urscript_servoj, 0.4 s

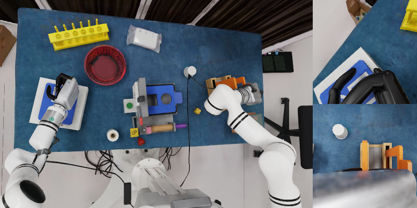R joints 101 -92 4 -43 88 95 -57, 460 -282 187, 33 8 -94, 20 -98 -1, 8, tips -8 101 110, -28 110 142, -26 72 85, -38 80 64, -56 81 57. L joints -51 -68 24 -77 73 57 58, 469 428 119, 23 53 -82, 63 -72 -29, 32, tips 24 95 113, 48 126 137, 41 79 83, 54 82 67, 68 86 54. Camera 348 258 949, 6 -25 -97, 0 -97 25
servoj([1.7642, -1.6126, 0.0677, -0.7472, 1.5413, 1.6508, -0.9971]) # right
rq_move(234) # right
set_thumb([-0.008, 0.101, 0.110]) # right
set_index([-0.028, 0.110, 0.142]) # right
set_middle([-0.026, 0.072, 0.085]) # right
set_ring([-0.038, 0.080, 0.064]) # right
set_little([-0.056, 0.081, 0.057]) # right
servoj([-0.8889, -1.1818, 0.4150, -1.3432, 1.2736, 1.0016, 1.0148]) # left
rq_move(172) # left
set_thumb([0.024, 0.095, 0.113]) # left
set_index([0.048, 0.126, 0.137]) # left
set_middle([0.041, 0.079, 0.083]) # left
set_ring([0.054, 0.082, 0.067]) # left
set_little([0.068, 0.086, 0.054]) # left

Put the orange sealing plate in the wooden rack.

servoj([1.7453, -1.6485, 0.0702, -0.7031, 1.5348, 1.6332, -1.0115]) # right
rq_move(255) # right
servoj([-0.8889, -1.1826, 0.4154, -1.3432, 1.2754, 1.0006, 1.0148]) # left
rq_move(157) # left
